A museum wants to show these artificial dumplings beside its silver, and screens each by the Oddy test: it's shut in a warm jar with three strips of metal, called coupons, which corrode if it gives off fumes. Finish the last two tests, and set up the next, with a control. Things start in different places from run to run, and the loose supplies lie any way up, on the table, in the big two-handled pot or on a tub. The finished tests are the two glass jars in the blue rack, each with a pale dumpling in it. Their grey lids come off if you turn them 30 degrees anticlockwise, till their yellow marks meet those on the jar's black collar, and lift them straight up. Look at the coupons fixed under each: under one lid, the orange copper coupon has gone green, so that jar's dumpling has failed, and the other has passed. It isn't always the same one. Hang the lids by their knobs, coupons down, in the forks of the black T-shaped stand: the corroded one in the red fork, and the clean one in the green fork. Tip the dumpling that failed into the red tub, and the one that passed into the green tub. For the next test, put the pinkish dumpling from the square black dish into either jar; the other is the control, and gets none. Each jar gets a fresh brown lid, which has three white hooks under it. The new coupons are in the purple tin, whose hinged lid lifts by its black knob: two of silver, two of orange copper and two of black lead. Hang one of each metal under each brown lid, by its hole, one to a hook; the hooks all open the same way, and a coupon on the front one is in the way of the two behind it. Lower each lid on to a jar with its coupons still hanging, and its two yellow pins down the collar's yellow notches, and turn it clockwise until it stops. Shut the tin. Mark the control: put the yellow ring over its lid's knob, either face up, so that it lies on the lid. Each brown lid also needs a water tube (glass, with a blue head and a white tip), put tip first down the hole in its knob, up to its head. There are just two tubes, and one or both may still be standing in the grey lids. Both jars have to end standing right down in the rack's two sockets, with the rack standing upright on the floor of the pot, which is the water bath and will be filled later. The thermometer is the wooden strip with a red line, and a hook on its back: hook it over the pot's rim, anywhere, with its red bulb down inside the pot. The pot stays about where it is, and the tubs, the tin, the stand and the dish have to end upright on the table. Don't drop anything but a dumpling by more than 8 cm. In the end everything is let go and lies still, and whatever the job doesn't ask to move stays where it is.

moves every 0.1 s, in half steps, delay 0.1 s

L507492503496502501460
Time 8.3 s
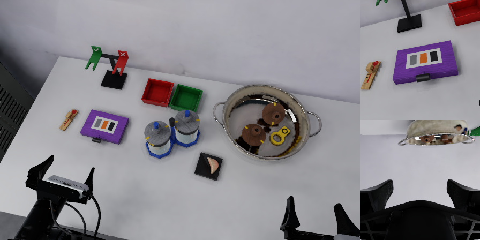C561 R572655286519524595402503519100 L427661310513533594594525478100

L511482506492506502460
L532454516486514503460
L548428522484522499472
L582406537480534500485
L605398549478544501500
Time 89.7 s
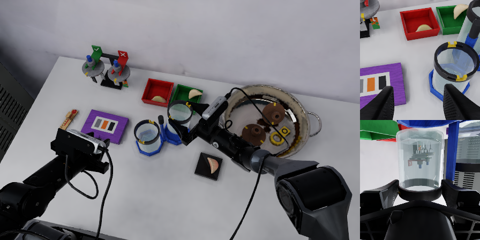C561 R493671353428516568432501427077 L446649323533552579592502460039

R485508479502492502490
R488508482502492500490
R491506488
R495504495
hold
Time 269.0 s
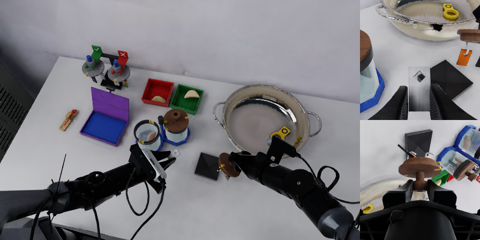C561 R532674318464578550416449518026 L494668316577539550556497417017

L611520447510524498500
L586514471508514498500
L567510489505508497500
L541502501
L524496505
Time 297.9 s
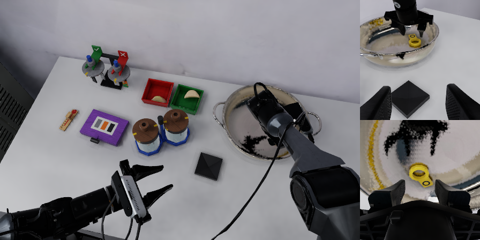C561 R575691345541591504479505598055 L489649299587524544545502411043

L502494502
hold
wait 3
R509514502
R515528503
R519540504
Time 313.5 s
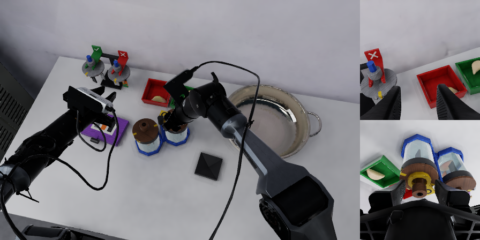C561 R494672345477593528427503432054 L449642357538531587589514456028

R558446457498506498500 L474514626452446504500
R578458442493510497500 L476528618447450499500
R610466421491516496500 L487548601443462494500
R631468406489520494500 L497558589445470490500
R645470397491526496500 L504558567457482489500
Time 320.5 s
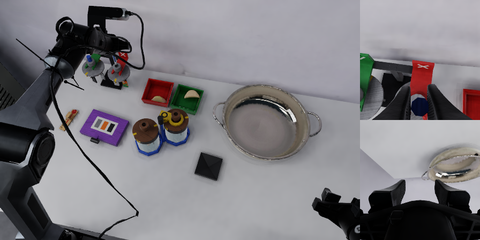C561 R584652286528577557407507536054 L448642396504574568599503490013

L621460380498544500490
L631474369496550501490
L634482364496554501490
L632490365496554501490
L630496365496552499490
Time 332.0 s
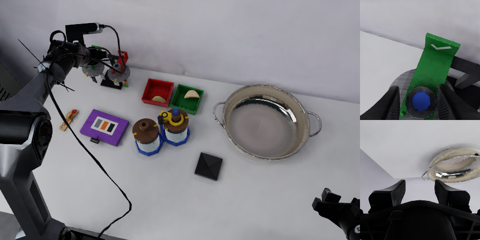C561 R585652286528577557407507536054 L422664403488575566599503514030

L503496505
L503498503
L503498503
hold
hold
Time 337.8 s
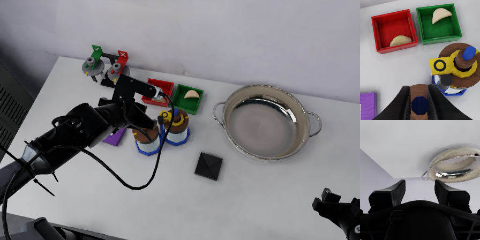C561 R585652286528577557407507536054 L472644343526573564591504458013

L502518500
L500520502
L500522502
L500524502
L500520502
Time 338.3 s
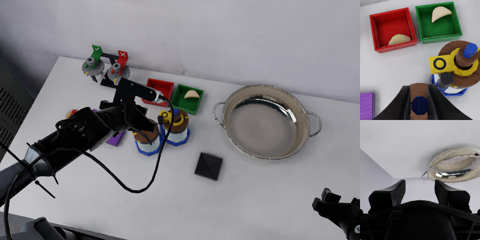C561 R585652286528577557407507536054 L472646342527572564591504458013

L500514502
L501510504
L501510504
L500510502
L500510502
L500508502
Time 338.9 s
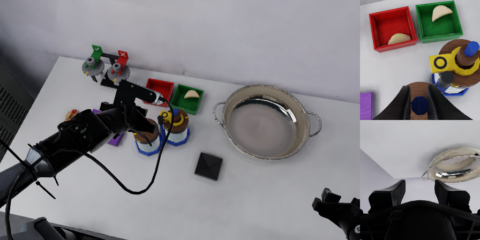C561 R585652286528577557407507536054 L472648342527572564591504458013

L500506502
hold
hold
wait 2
L500514500
L500528500
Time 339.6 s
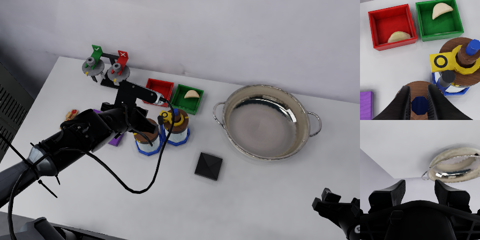C561 R585652286528577557407507536054 L472649342526572564591504458013

L500540502
L500546502
L500542500
L500538500
L500530500
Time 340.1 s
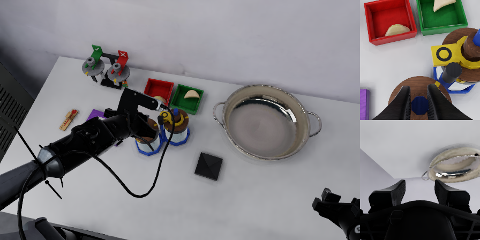C561 R585652286528577557407507536054 L472657343526572564591504458013

L500526500
L500516500
L500510500
hold
hold
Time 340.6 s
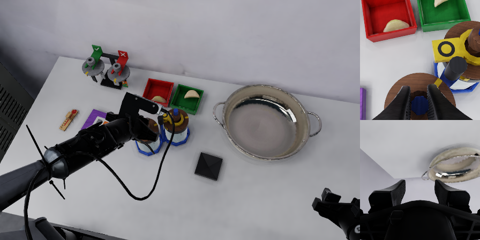C561 R585652286528577557407507536054 L472660343526572564591504458013

hold
hold
L500502498500500500514
L500502498500500500512
L500502498500500500507
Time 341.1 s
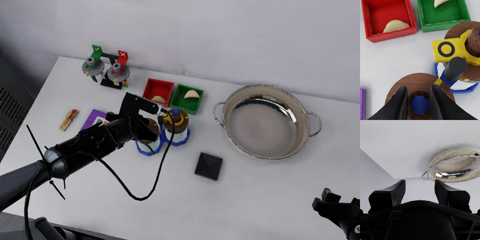C561 R585652286528577557407507536054 L472660343526572564591504458021

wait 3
L499494496
L496488493
L489472478
L482456465
L475452458498494498500
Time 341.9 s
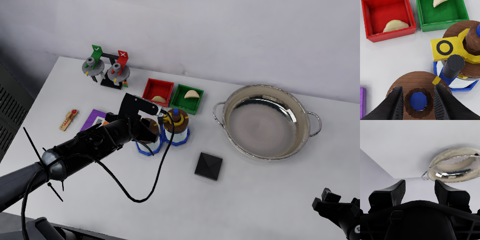C561 R585652286528577557407507536054 L472659341527572564591504458024

L471454459495490495500
L449470470491476486500
L428482481487464478500
L408502493482446465500
L400516501477434458500
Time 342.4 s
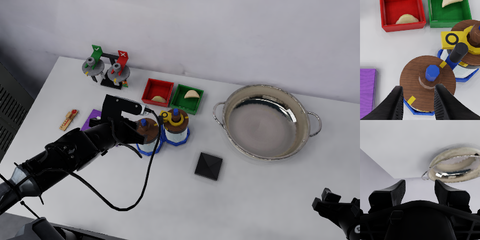C561 R585652286528577557407507536054 L463652336524572565595496470024

L403524507474424448500
L412524511476418444500
L419522515477416442500
L424522517477416442500
L428522518477416442500
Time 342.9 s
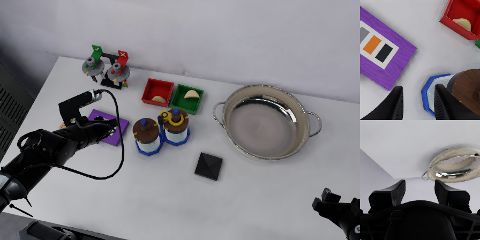C561 R585652286528577557407507536054 L441659336512578562586461532024

L432526517477416442500
L434530516475416442500
L434530516475414442500
L436532514473416442500
L436530516473416442500
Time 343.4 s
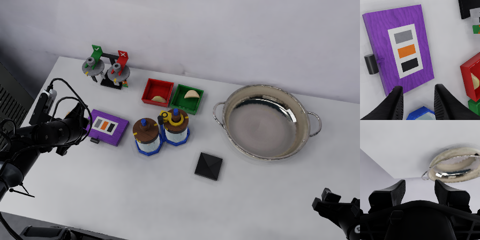C561 R585652286528577557407507536054 L429666338508583555540447574024

L436528518475416442500
L437526520477416442500
L437528520477416442500
L435530522477416442500
L432534525477416442500
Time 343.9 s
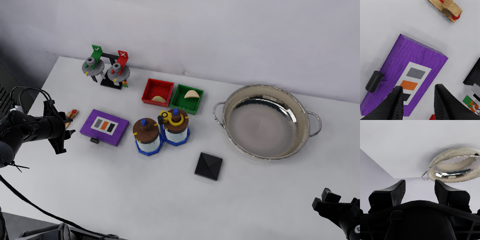C561 R585652286528577557407507536054 L416673341509589545471459586024

L428536528477416442500
L431542531480422445500
L433546533481428449500
L452550533487444458500
L466550534490456465500
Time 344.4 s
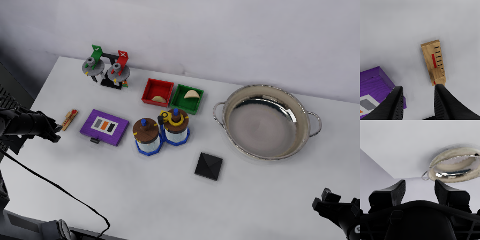C561 R585652286528577557407507536054 L402683347516591538419490558024

L487530523495474479500
L494508518499486488500
L498494511503494493500
L498492509503496495500
L499492506
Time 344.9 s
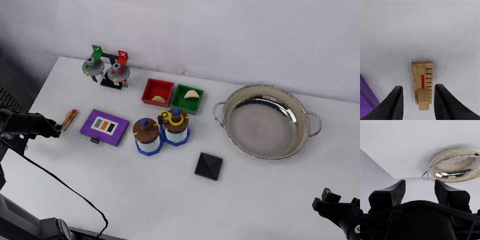C561 R585652286528577557407507536054 L400688350521591537411502546024

L499494506
L499494506
L501496504
hold
hold
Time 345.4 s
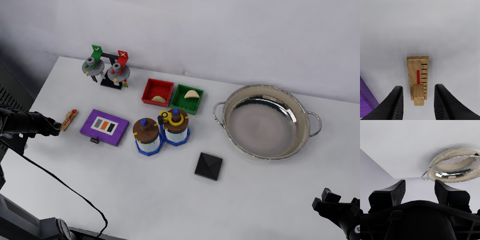C561 R585652286528577557407507536054 L399687351521590539411501545024

hold
hold
hold
hold
hold
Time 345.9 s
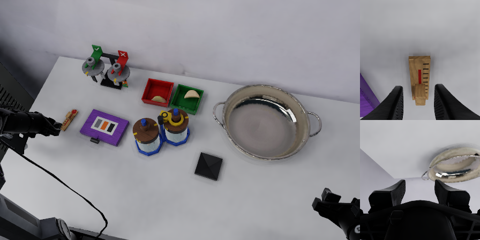C561 R585652286528577557407507536054 L400687351522590538411502545024

L502514508500500500508
L505530515500500500508
L508538519500500502505
L507540523
L505534521
L504530518
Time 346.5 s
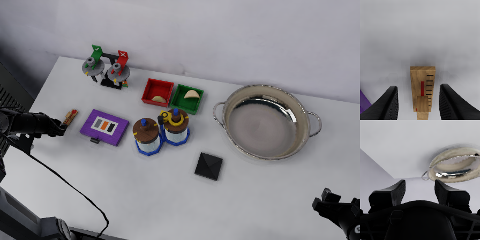C561 R585652286528577557407507536054 L401693353523590538411504545033

L501522514
L501520512
L500512508
L499506506
L498504502
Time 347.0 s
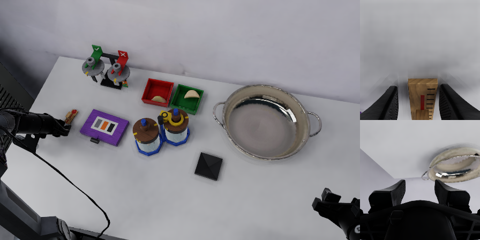C561 R585652286528577557407507536054 L402697355523590538410504544033

L498504502
L498504502
L498504502
L498504500
L498504498
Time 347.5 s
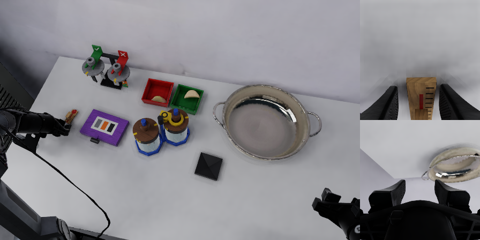C561 R585652286528577557407507536054 L402697355522590539411503545033

L500504498
hold
hold
L500504498
hold
L500502498498500500467
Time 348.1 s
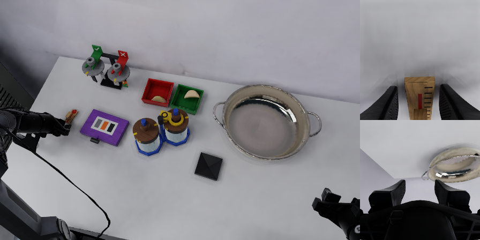C561 R585652286528577557407507536054 L402697356522590539411502545033

L500502498498500500467
L501502496498500498479
L502502498500500498479
L502502498500500498479
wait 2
L502496498
L502490498
L502474498
L502456498500502502490
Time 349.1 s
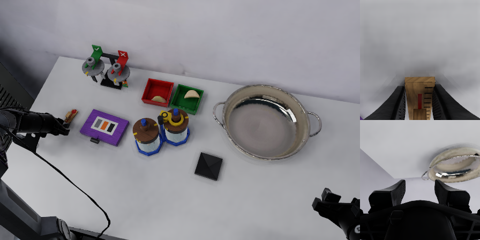C561 R585652286528577557407507536054 L402697356521590539410502544021

L510426490511510512490
L517398484522516524490
L530372469535526537490
L542360456542534550490
L546354449550542563490
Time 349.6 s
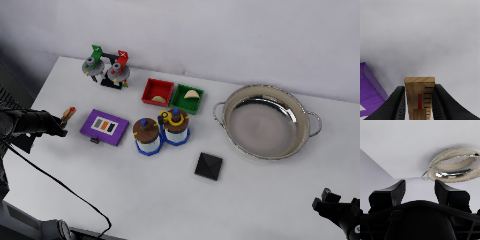C561 R585652286528577557407507536054 L406681349512588547417483553021

L547354445556546570490
L549362444559548573490
L552368446561550575490
L561380450563552572490
L569386452564556570490
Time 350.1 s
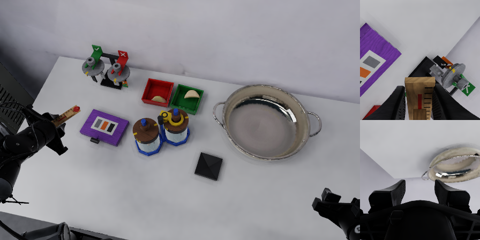C561 R585652286528577557407507536054 L416660338498569572453436560021

L583398457563560566490
L591406458561562565490
L604420461561566563490
L611428464560568561490
L621440465558570559490
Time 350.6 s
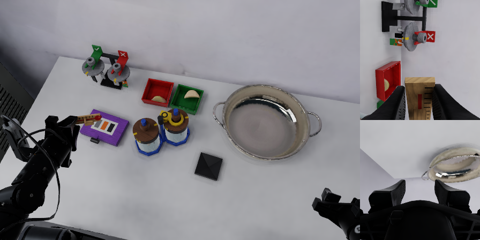C561 R585652286528577557407507536054 L436644329517535592517407533021

L628448468555570558490
L637458472556570559490
L644466475556568559490
L653478481556564561490
L660484484560564561490
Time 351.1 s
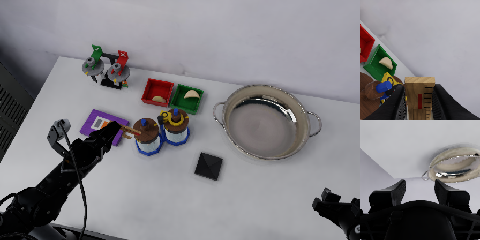C561 R585652286528577557407507536054 L461641325549523584556418489021

L667486495565560555490
L674488501566558549490
L676500511567552543490
L674510520565548535490
L667518533561542526490
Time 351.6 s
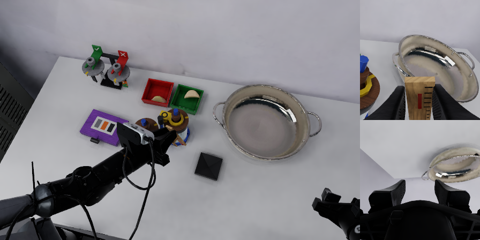C561 R585652286528577557407507536054 L495648327572523566568459439021

L662526540558538520490
L651532543552530511490
L640536541546526506490
L612530535537520500490
L588522528528516498490
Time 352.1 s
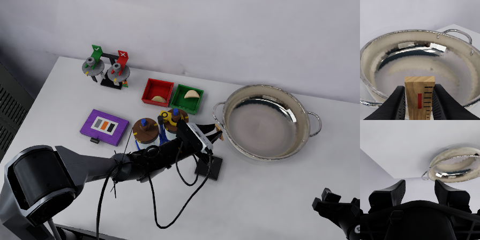C561 R585652286528577557407507536054 L525662336583519553555492417021

L557510516520512496490
L539506510514508497490
L522490506511504496490
L515472505511502494490
L511462504508502492490
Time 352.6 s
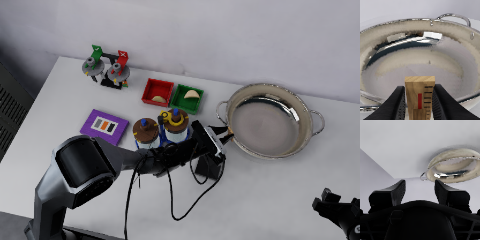C561 R585652286528577557407507536054 L534672338585518549549500413021

L511460502508502490490
L511460502508502490490
L509460504508502490490
L509466502507502492490
L507468503505500493490
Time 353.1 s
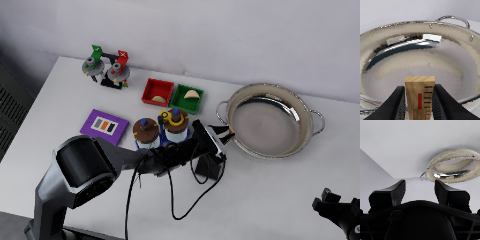C561 R585652286528577557407507536054 L535670338586517548549501413021

L505474503505500493490
L502480502
L502484500
L500492500
hold
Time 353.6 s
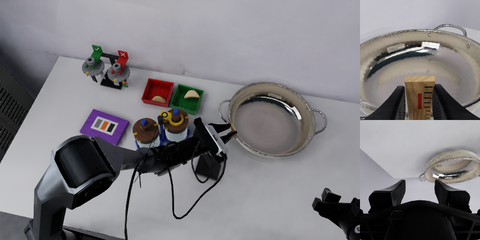C561 R585652286528577557407507536054 L535668339587514548548501412021

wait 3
L507500503498500500490
L513502505
L518506508497500503490
L518514508495500505490
L513522505493500506490
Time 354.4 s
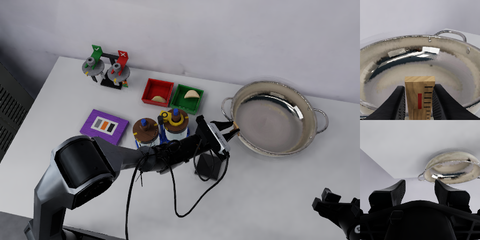C561 R585652286528577557407507536054 L537665340587512548548502412021

L507526503493500506490
L502526500493500506490
L502524500495500503490
L504530501495500503490
L507536503495500503490
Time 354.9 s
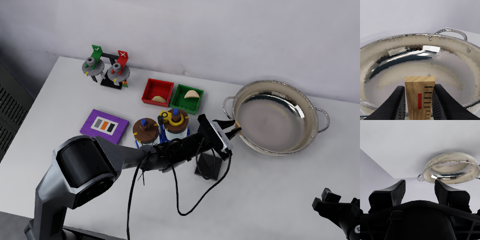C561 R585652286528577557407507536054 L538666340587513548548502413021

L509536502
L509532504
L511540504
L511546504
L506540501
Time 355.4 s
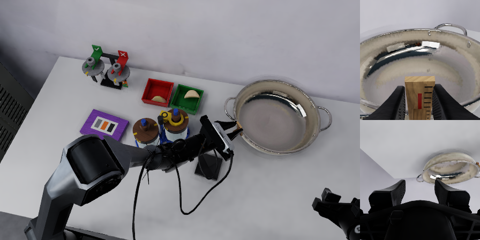C561 R585652286528577557407507536054 L540669341587513548548501412021

L502532500497498505490
L498526500497498505490
L498524500497498505490
L496524501497498505490
L496524501497498505490
L496522501
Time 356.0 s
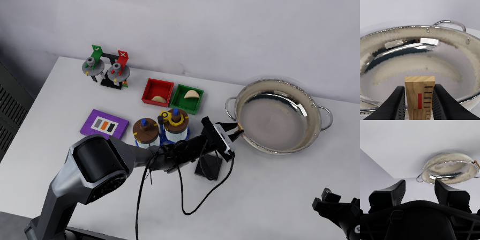C561 R585652286528577557407507536054 L541672341587513548548501412021

L496516501
L496510501
L498506500
L498506500
L498506500
L498506500
L498504500
L498504500
L498504500
hold
L493486497
L489468494
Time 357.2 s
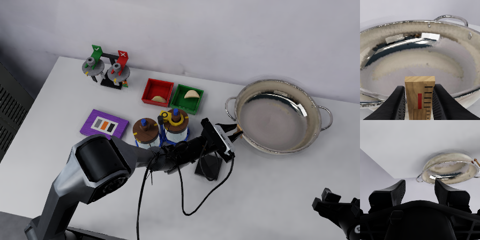C561 R585652286528577557407507536054 L541674341586515548549501413021

L486452493
L486440493
L491454496
L495472497
L498486498
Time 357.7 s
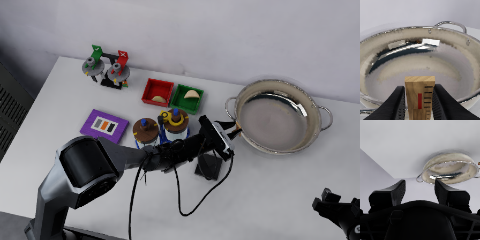C561 R585652286528577557407507536054 L539667340586515549549501413021

L499488496
L499488496
L500488498
L500492500
L500496500
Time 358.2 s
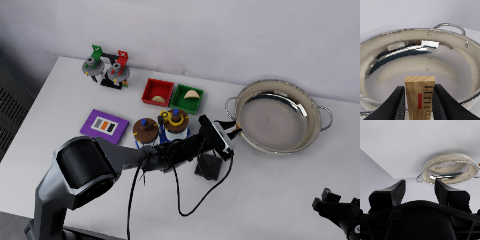C561 R585652286528577557407507536054 L539666340586515548549501413021

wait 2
L507502505
L514506509498500500490
L521508512
L526512515498498502490
L526518515
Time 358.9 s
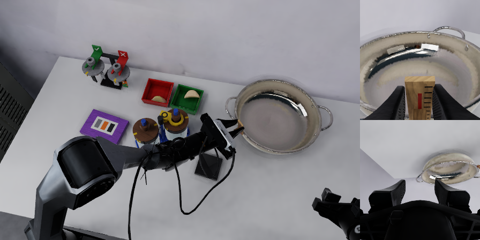C561 R585652286528577557407507536054 L541665341586514548549500413021

L526522515
L519524510
L513526505497498507490
L509528502497500507490
L506530501497500507490
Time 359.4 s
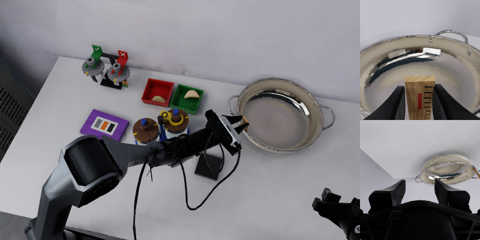C561 R585652286528577557407507536054 L544664343586513549549501413021

L506536501497500507490
L508544500497500507490
L511550502497500507490
L511556502497500507490
L511560502495498507490
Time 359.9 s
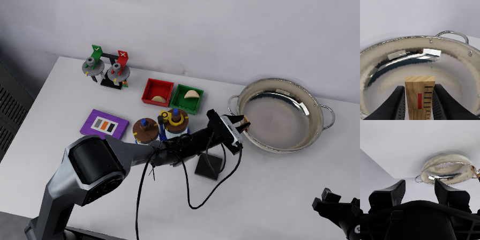C561 R585652286528577557407507536054 L545666344587512548549501413021

L511562504496498509490
L511546502497498507490
L507530503
L504520501
L504518499
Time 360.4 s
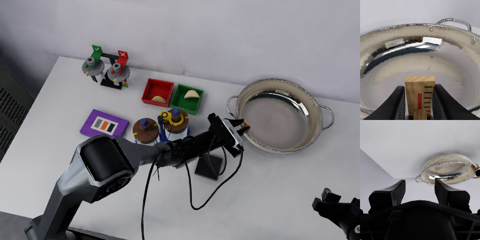C561 R585652286528577557407507536054 L546672345586515548549501413021

L504516501
L504516501
L502514500
L500508500
L500506500
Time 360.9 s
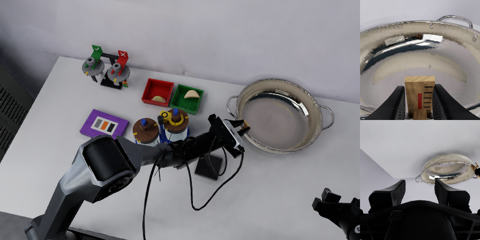C561 R585652286528577557407507536054 L547673345586516549549501413021

L500504500
L500504500
L500504500
L500504500
L500504500
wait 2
L500504498
hold
L491502496
L484502491
L477502489
L470502486
L466504487
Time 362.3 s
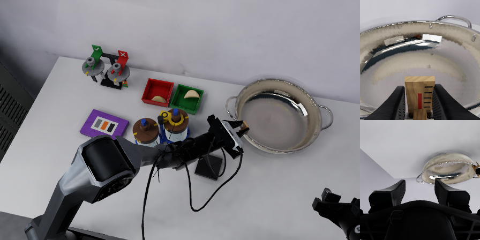C561 R585652286528577557407507536054 L546673344586516549549501413021

L466504487
L466504487
L466504485
L464504487
L464504487
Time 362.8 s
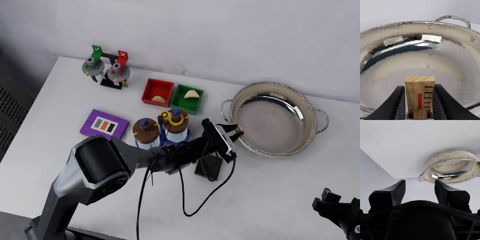C561 R585652286528577557407507536054 L541673340586515548549501413021

L464504487
L463504488
L471504490
L478504494
L485504499
